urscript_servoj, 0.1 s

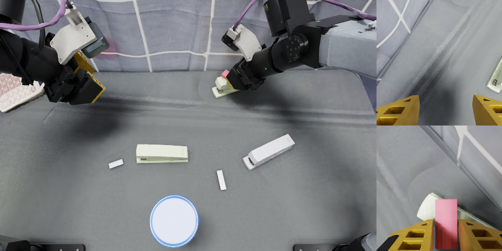R joints 19 110 74 -27 -22 -25, 405 -108 68, 28 50 -82, 77 -63 -11, 19. L joints -10 86 70 -51 25 42, 324 183 168, 29 -48 -83, -84 -54 2, 45. Camera 53 2 554, 41 0 -91, 0 -100 0
servoj([0.3285, 1.9204, 1.2989, -0.4718, -0.3911, -0.4293]) # right
rq_move(203) # right
servoj([-0.1785, 1.4931, 1.2271, -0.8895, 0.4321, 0.7273]) # left
rq_move(132) # left

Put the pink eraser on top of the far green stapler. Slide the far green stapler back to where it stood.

servoj([0.3307, 1.9317, 1.2837, -0.4454, -0.3904, -0.4269]) # right
rq_move(215) # right
rq_move(129) # left
